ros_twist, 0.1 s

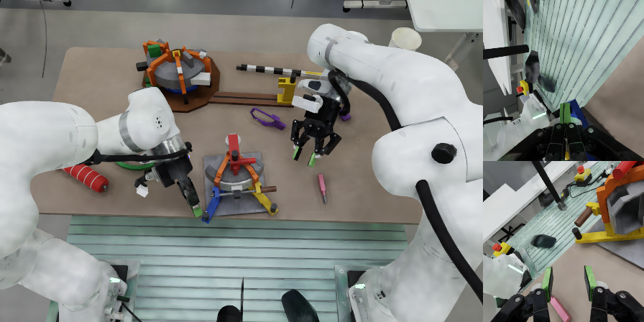R 301 -169 120, -81 36 -47, 54 76 -36, 41. L 173 110 51, -66 -38 -64, 56 32 -77, 0. Camera -150 0 1036, 44 0 -90, 2 -100 1

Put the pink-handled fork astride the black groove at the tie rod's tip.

right_twist: {linear: {x: 0.143, y: -0.159, z: -0.162}, angular: {x: 0.96, y: 0.31, z: 1.07}}
right_gripper: {position: 0.041}
left_twist: {linear: {x: 0.000, y: 0.000, z: 0.000}, angular: {x: 0.00, y: 0.00, z: 0.00}}
left_gripper: {position: 0.000}
